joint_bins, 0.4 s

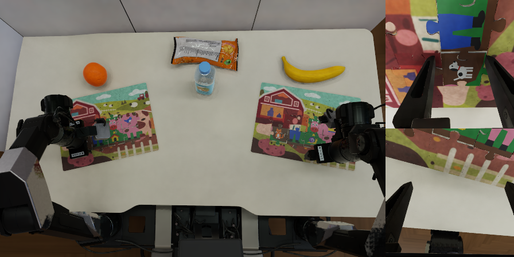R joints -2 98 -71 65 0 -7, 222 -331 68, 0 1 -100, 11 -99 -1, 97. L joints 9 108 -65 48 0 87, 264 376 15, 2 0 -100, -98 -22 -2, 53. Camera 147 -2 849, 19 5 -98, 1 -100 -5

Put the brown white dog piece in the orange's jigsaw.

128 128 128 128 128 128 255 127 114 105 167 129 127 242
